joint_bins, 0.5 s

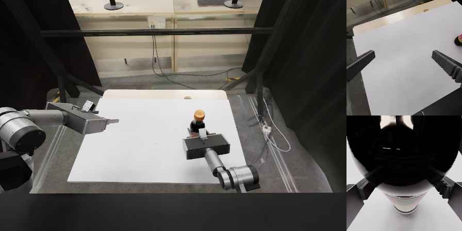R joints 91 -109 -102 -90 -22 33 4, 552 -102 110, 87 13 -47, 15 -99 0, 61. L joints -100 -87 121 -140 -3 106 -9, 533 263 231, 60 -29 -75, -43 -90 1, 92. Torso joints 577. Base. Camera 144 1 738, 61 0 -79, 0 -100 0

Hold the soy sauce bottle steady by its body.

131 123 128 113 131 150 119 124 128 128 128 128 128 128 128 255 128 128 128 128
